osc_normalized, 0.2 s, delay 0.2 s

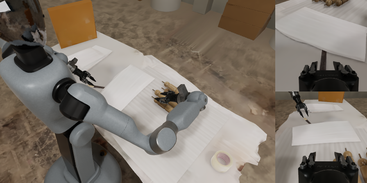R 499 -252 167, 5 83 -56, 100 -6 0, 55. L 370 265 52, 40 -58 -71, -82 -58 1, 48. Camera -172 -649 1077, 50 43 -75, 65 -76 -1

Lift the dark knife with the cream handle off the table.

[0.000, 0.000, 0.000, 0.000, 0.000, 0.000, -0.09, -0.050, 0.112, -0.009, -0.005, -0.011, -0.076, 0.06]
